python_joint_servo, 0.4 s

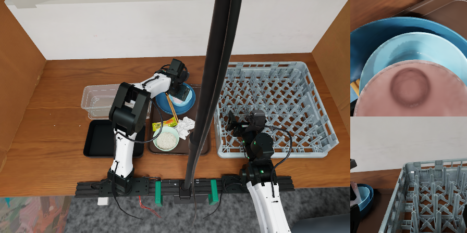R joints 5 0 2 -5 0 7, 242 -231 201, 100 8 -6, 7 -99 -12, 93. L joints -29 120 87 -31 2 1, 442 15 76, 38 -23 -89, -51 -86 1, 73. Camera -174 35 914, 50 0 -87, -2 -100 -1
right.servo_j([0.087, 0.004, 0.034, -0.082, -0.004, 0.121])
right.gripper.move(0.093)
left.servo_j([-0.499, 2.100, 1.523, -0.544, 0.034, 0.019])
left.gripper.move(0.073)

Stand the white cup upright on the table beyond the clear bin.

left.servo_j([-0.506, 2.084, 1.716, -0.752, 0.033, 0.015])
left.gripper.move(0.068)
